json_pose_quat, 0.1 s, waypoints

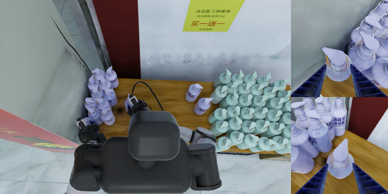R 381 79 202, 65 45 -62, 57 -82 1, 54. L 250 358 198, 65 45 -61, 57 -82 0, 53. Camera -40 3 1474, 34 -1 -94, -1 -100 0
{"right": {"position": [0.381, 0.079, 0.202], "rotation": [0.128, -0.857, -0.271, -0.419], "gripper": 0.054}, "left": {"position": [0.250, 0.358, 0.198], "rotation": [0.129, -0.857, -0.269, -0.421], "gripper": 0.053}}

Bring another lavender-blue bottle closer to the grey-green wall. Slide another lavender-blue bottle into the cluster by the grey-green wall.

{"right": {"position": [0.365, 0.063, 0.237], "rotation": [0.125, -0.859, -0.266, -0.418]}, "left": {"position": [0.233, 0.346, 0.219], "rotation": [0.129, -0.858, -0.268, -0.418], "gripper": 0.054}}
